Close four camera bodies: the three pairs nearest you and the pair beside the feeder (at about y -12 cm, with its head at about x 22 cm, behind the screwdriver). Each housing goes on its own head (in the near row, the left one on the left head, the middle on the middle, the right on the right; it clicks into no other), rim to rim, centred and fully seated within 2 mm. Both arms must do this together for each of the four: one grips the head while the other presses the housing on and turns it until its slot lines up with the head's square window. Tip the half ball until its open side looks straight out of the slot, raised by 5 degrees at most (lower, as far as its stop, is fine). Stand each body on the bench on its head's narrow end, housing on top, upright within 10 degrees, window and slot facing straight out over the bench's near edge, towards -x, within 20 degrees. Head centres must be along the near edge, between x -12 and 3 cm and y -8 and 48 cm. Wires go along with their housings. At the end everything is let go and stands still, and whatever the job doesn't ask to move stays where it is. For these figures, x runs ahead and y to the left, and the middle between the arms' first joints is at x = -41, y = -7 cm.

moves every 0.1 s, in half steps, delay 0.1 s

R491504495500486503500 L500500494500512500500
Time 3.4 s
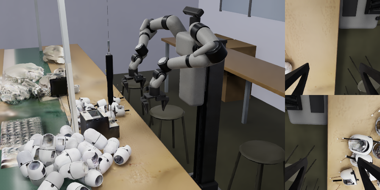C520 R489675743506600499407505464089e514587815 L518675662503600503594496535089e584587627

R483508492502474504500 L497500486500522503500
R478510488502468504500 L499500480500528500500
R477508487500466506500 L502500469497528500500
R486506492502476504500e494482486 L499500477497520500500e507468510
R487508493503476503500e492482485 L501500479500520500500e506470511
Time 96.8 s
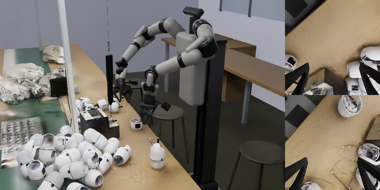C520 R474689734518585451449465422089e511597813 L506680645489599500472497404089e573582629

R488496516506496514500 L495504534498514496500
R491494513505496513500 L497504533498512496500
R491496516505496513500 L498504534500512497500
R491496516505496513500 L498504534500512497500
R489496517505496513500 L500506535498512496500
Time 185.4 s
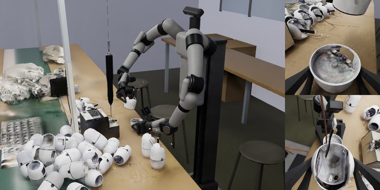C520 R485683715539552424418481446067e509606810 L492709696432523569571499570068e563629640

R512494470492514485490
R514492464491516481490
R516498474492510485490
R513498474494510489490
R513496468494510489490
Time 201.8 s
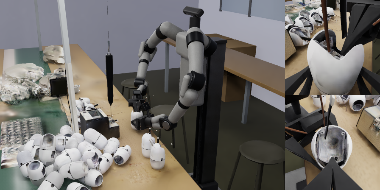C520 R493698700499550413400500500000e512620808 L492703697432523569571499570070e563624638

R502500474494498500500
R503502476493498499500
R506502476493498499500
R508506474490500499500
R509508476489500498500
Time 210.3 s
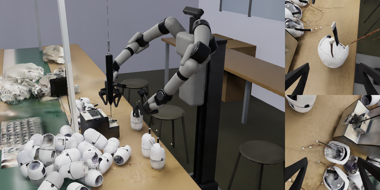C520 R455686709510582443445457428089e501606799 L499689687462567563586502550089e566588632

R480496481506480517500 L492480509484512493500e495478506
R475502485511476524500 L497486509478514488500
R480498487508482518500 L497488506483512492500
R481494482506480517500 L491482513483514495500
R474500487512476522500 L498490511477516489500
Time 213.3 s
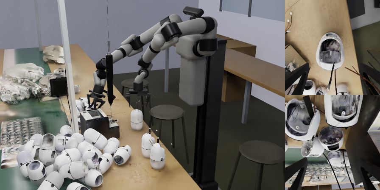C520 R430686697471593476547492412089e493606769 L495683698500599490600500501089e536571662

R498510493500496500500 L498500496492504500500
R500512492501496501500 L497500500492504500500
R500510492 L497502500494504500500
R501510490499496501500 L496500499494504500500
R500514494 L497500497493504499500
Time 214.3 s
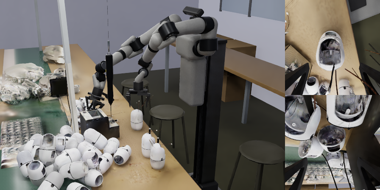C520 R429689696469592477551495414089e493607765 L495683699500598481600500496089e533571667

R501504496
R501504496
hold
hold
hold
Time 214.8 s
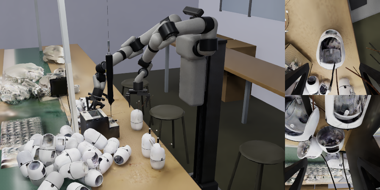C520 R429690696469592476551495414089e493608764 L495683698500598480600500495089e533571667

hold
R497510494500500500493 L496510499
R491520492500500500493 L491520495500502500500
R493526488500500500488 L491528495
R495522487500500500493 L499526499501504499500
R497518486 L501526501
R494518489 L501528501
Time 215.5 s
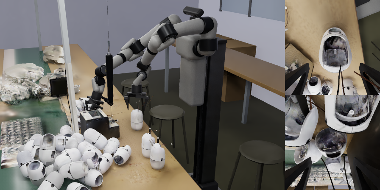C520 R427695694469592477551496414074e493610759 L492687696498598479600500494089e532574668

R495518490 L503532500
R500518492 L501528501
R500516492 L500526503
R500514494 L500522503
R503514494 L501522501
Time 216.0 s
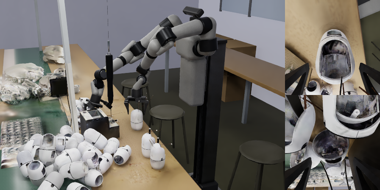C520 R426699693469592477551496414074e494611754 L493693694500598479600499494089e530578667

R501512493 L502520504
R503508494 L500514506
R503508494 L500508506
R501510496 L499504504
R504514496 L499504504
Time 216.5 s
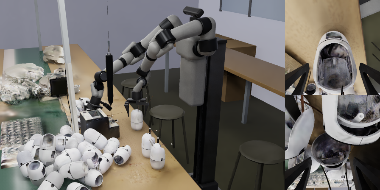C520 R425702693469592477551496414074e495613751 L493696694500598479600499494089e530580667

R504512496 L500504506
R503506494 L500504506
R503506494 L502502504
R503506494
R504510496
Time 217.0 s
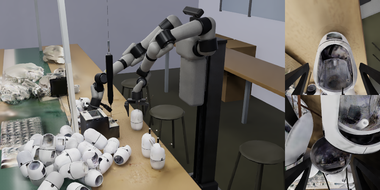C520 R425704693469592477551496414074e495614749 L493696694499598479600499494089e530581667

R504510496
R504510496e504500484
R504508496
R503506497
R501506496
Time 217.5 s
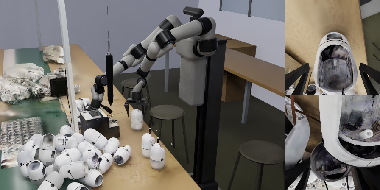C520 R426706693469592477551496414074e496614747 L493696694499598479600500494089e530581667

R501510496
R503508497
R507506498
R507504498
R507504498
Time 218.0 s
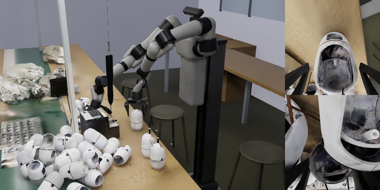C520 R425707693468592477551496414074e496615746 L493696694499598479600500494089e530581667

R506504500
R507504498
R504502498
R504502498
R504502498
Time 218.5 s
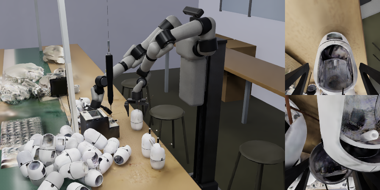C520 R425707693468592477551496414074e496615746 L493696694499598479600500494089e530581667

R503502497
hold
R503502497
hold
hold
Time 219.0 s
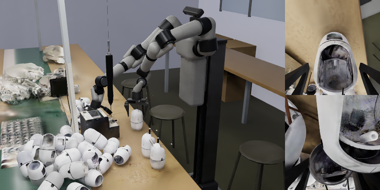C520 R425707693468592477550496414074e496615746 L493696694499598479600500494089e530581667

hold
hold
R503500497500500500493 L499500499500500500493
R503500497500500500493 L500500500500500500493
R500498500500500500486 L500500500500500500486
R497498500500500500486 L500500500500500500486
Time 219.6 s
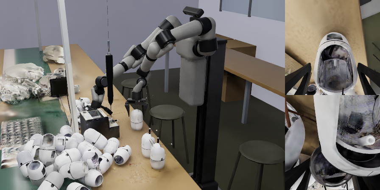C520 R426708693469592477551496414069e496615746 L493696694499598480600500493080e530581667

R497498500500500500493 L499500499500500500486
R497498500500500500493 L500500500500500500486
R497498500500500500493 L500500500500500500486
L500500500500500500486
L500500500500500500493
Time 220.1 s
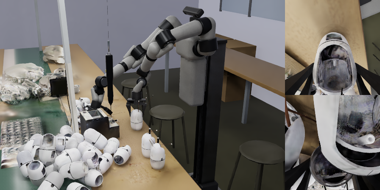C520 R426708693469592477551496414069e496615745 L493696694499598480600500493067e530581667

L500500500500500500493
R499492501 L500496500500500500493
R500488503 L500490500
R499484504 L500486500
R493478504 L499482501
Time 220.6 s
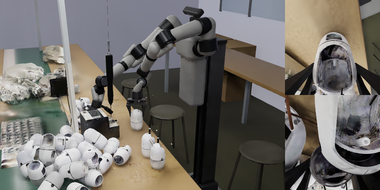C520 R427708693470593477551496414069e496614746 L493696695499598480600500493067e530580667

R490474505 L497480497
R489468503 L497476500
R487460505 L500474503
R486456506497502506490 L497472503
R485454505497502506490 L498476496501502499490
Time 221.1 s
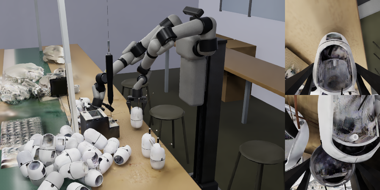C520 R429704694472593477552495414069e495611751 L493692694498598479600500492067e531577667

R483454506 L498480493500506500490
R485458508 L500482489500506500490
R488460510 L501484487500506500490
R491462513 L502486483499506499490
R492460512501504501490 L501488484497506500490
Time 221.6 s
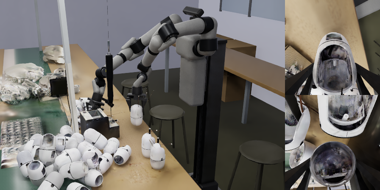C520 R429696693470592475552494415069e494607757 L493688693498598481599500488067e533573666

R489460515 L500488489497506500490
R486474517 L501490493
R495480523501508496490 L501494487499506499490
R505480524500514489490 L502496483500510500490
R508472524500516489490 L503496476500510500490
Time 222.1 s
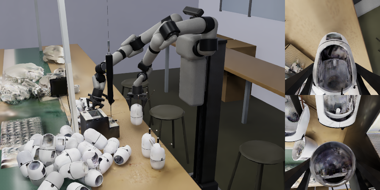C520 R430690693473593475549491413069e493604761 L493687691497598480599500483067e534570666

R499472521498514493490 L502494480499508499490
R504478523497516489490 L501494479497510500490
R511486527497522483490 L502494477499514501490e516494480
R512488525495520485490 L502496474499514501490e518496475
R512490525495520485490 L505498474499512499490
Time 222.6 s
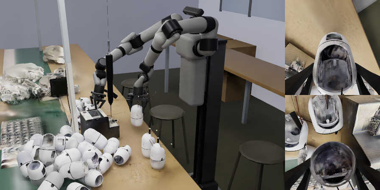C520 R436686695483595473535481408069e492602766 L493686686494598480596501473067e537568663

R514494526495524482490 L505500477500514497490
R509496525497522486490 L508500477500512497490
R512500525498520485490 L499494472499512501490
R518500525495522482490 L499494472499514501490e519496477
R514498524495520485490 L501496473497512500490e518500475
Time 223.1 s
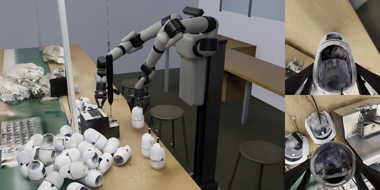C520 R441684697494595469516470406069e493601772 L494687682492598482592500461067e540567660

R514498526497520483490 L505498474499510499490
R516498526497524480490 L505498483501514499490
R515498522497520483490 L504498481500512500490
R515500525497520483490 L500496470499510501490e520500478
R518498525497524480490 L496494472499514501490e522502474
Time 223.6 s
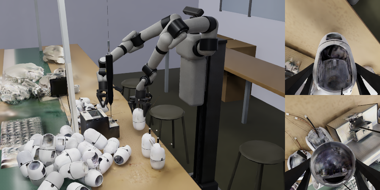C520 R447683698504593463495463407069e494601778 L496687676491598482587499451067e544567657

R515498525497520483490 L501496476499512501490
R515500525497520483490 L504500481500512500490
R518500522497522480490 L504500479500514500490
R518500522498520482490 L503500473500512500490e520504478
R516502521497520483490 L495494470497512503490e525506474
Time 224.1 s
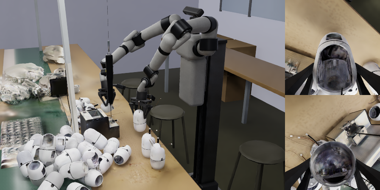C520 R453682700512589456475460412069e495601784 L497688673490598484581499442067e547567653

R520502519495522482490 L495494473499512501490
R520504516497520483490 L504498479500510500490
R520506513497518483490 L499498477500510500490
R519502509495520482490 L499498469499512501490
R520504508492520482490 L498496470497512503490e523508475
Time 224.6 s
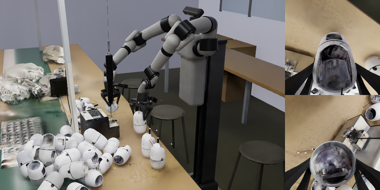C520 R460683701520584449454462420069e497602790 L497687667488598486574499432067e551567649

R520506508494520483490 L498494473497512503490e526510472
R520508508495520482490 L501498476500510500490
R523508505495520482490 L505502480501512499490
R512506508497514489490 L498498482499508501490
R513506507497514489490 L497496480499506501490
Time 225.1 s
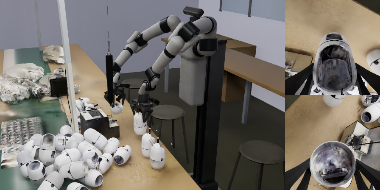C520 R467685700524577441437466430069e499604793 L497687662485598487566500425067e555568645

R514506505497518486490 L501498479500510500490e519508482
R521508501495518485490 L498496473499512501490e522510479
R516508507497512489490 L496498477
R514506505497514489490 L501500482499506501490
R516506504495518485490 L497496480499510501490
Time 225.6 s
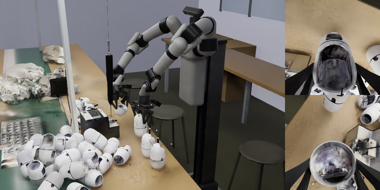C520 R472686699525571434426471440069e500606795 L498687658485598488560500420067e558569643

R521508501495518482490 L496496475499512501490
R516512507498514487490 L498496479499508501490e515508487
R516508507497514489490 L498496479499508501490e516508485
R517506502497516486490 L498498479499508501490
R523510502495518482490 L504500479500512500490
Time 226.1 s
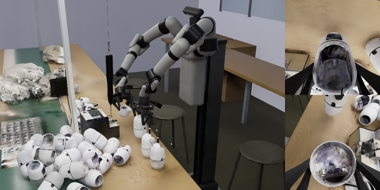C520 R477688697525564428416478451069e502608798 L498687654483598489552499415067e560570641

R516510507498514487490 L497498480500508503490
R516510507498514487490 L498498479499506501490
R516508504497516486490 L501498479500510500490
R523508499494518483490 L502498474500512500490e511506491
R517510505498514487490 L498498479499508501490e512508490
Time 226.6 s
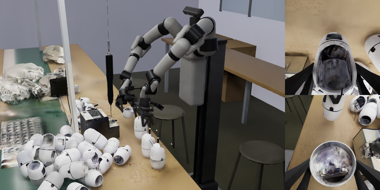C520 R482689696524558422409486462069e503610799 L499688651482598491545500411067e560570641

R517510505498514487490 L497502483499504501490
R516510504495516485490e513518515 L495504487499506501490
R521510501494518483490 L494504486500506503490
R517514505498514487490 L495502490
R514514505498512490490 L498504490500504500490
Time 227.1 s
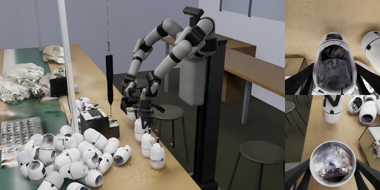C520 R489692694521550416403498475069e506615801 L499689647482598492539500408067e561572639

R511516505497512489490 L498504490499506501490
R516518504495512487490 L497504486499506501490
R514518502497512489490 L497504492500506500490
R510512501497510492490 L500504489
R503514503498506496490 L497504497
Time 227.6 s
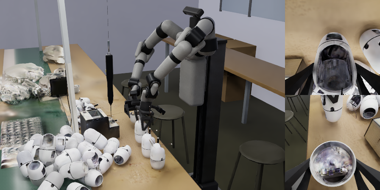C520 R492696694517546413401507485069e508620802 L499690645481598493536500407067e561573639

R500516503 L497506500e504510493
R497516503499502499490 L497506497e504510493
R497516503 L496504499
R497512503 L498502493
R497510503 L496500496
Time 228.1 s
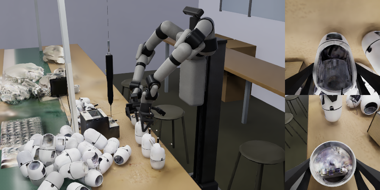C520 R494700694516545412401510487069e509623801 L500692645482598494534501406067e561575638

R496508502500500500490 L496500496
R494510503 L493502496
R494510503 L494502495
R496506504 L493500493
R497506503 L493500493
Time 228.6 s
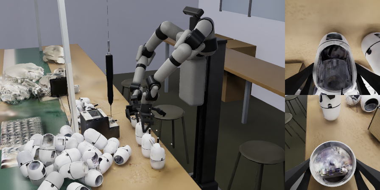C520 R494702694516545412401511488069e509625800 L500693645482598494534501406067e561575638

R497506503 L491502495
R497510503 L493502496
R497508503 L491502495
R497508503 L489502495
R497508503 L489504495
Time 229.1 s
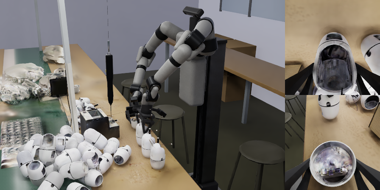C520 R494704694515545412401511488069e509626800 L501694645483598494534500406067e560576638

R497508503 L489504498
R499506504 L489500498
R497502503 L489498495
R496498504 L489496495
R496498504 L489496495
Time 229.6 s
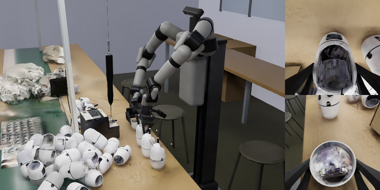C520 R494706693515545412401511488069e510627799 L501695645483598494534500406067e560577638

R496498504 L489496495
R496498504 L489496495
R496500504 L491496497
R499500504 L493496499
L494498500
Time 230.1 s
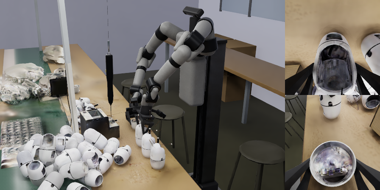C520 R494706693516545412401510487069e509627799 L500695644482598493535500406067e560577638

hold
hold
hold
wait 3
R500500500500502500521 L500500500499500501524
R500500500500502500521 L500500500499500501524
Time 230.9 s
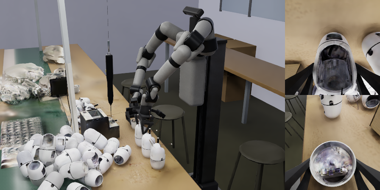C520 R494706694516545412401510487071e510627799 L499695644481598493535500406070e560577638

R500500500500502500517 L504500501500502500518
L507502501
L506502503
L503502503
L503500503
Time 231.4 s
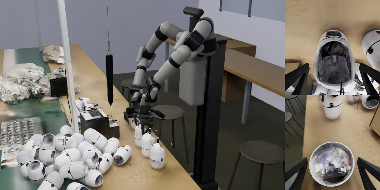C520 R494706694516545412401510488089e510627800 L499695644480598492534500406089e560577638

R497494509 L503488503
R496486516 L506478503
R495482523 L506468500
R494480524 L508468494
R495478523 L510470495
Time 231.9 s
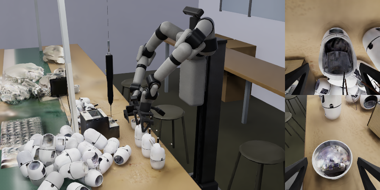C520 R493703697515545412401510488089e510624802 L499690645479598493533500406089e561574638

R496484519 L508474497
R499480516 L508476500500496497500
R500476514500496500500 L509476503503496497500
R500472514 L507474504
R495472514 L506474503503496500500
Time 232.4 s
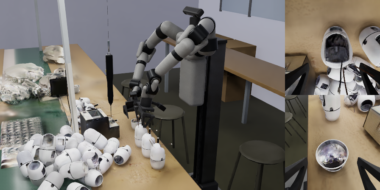C520 R492698701515545412401509488089e510619805 L500684646480598494534501406089e564570639

R496472516500498500500 L506472505
R499474516 L507474504503496497500
R499476516501496501500 L504476504
R496480510503492506500 L505484513506492497500
R493484507505490510500 L505492524511490497500
